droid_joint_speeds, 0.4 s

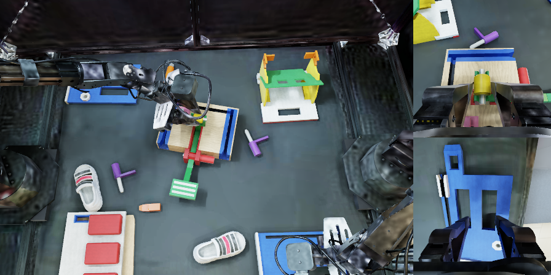R joints 46 -6 40 -1 49 48, -215 -267 80, -8 7 -99, -100 1 8, 40. L joints 29 12 26 -63 30 90, 138 7 97, -15 -69 -71, -97 23 -1, 20. Camera -231 -17 837, 39 0 -92, -3 -100 -1

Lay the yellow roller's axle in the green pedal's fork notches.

[0.00, 0.00, 0.00, 0.00, 0.00, 0.00, 0.34, 0.01, 0.02, -0.03, -0.02, 0.02, 0.02, 0.45]
